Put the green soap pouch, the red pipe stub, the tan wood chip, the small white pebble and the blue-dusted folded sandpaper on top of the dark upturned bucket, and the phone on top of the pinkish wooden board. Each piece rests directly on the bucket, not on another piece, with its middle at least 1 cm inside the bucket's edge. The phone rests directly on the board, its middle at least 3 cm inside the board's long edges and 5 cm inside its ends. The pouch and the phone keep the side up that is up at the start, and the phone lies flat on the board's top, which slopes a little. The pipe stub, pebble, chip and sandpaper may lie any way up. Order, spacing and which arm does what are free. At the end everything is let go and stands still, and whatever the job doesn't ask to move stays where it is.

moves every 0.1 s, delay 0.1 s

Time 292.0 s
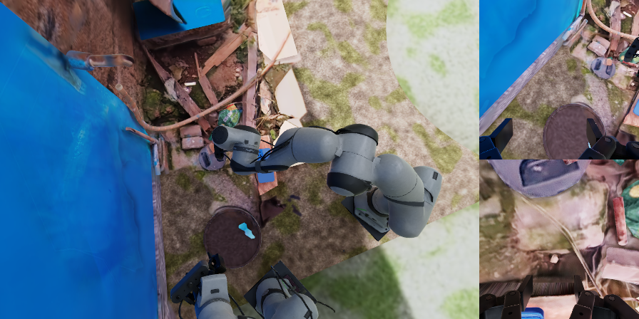C582 R505837314526596504489499599054e582704281 L467734203470588536574497568088e579688104

R498500497
R498500496
R498500496
R498500496
R498500496
R498500496
R498500497
R499500497
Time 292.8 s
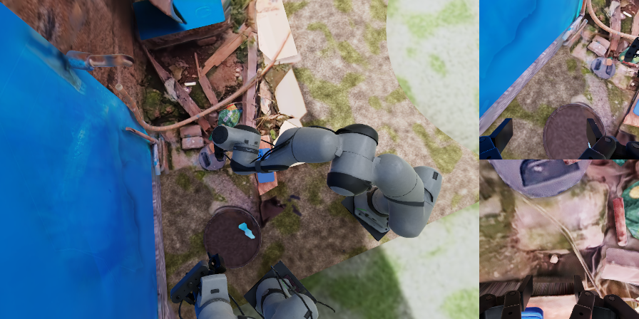C582 R505837313526597504488499599054e582704281 L467734203470588536574497568088e579688104

hold
hold
hold
R504514499498500501486
R508528499498500501486
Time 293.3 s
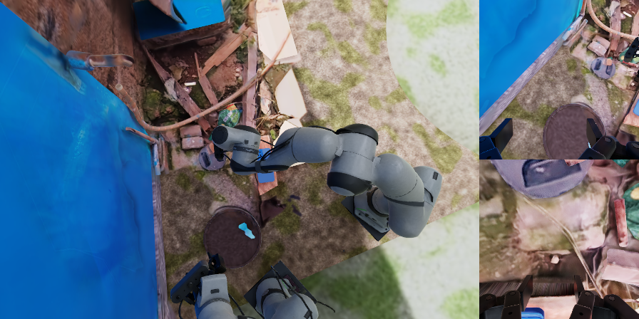C582 R505837313526597503488500599052e582705281 L467734203470588536574497568088e579688104

R510538499499500501490
R510540499
R509536499
R507527501
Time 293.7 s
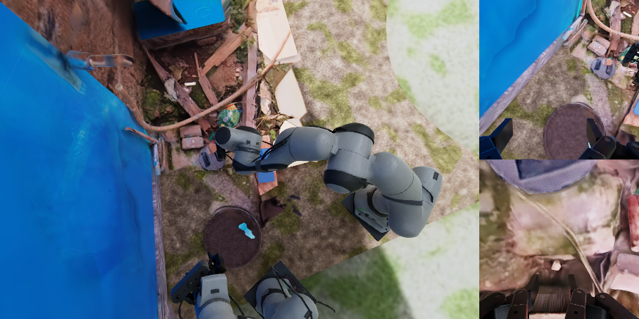C582 R508847312526596501489502599040e581709283 L467734203470588536574497568088e579688104

R505519502
R504514504
R504511505
R504510506
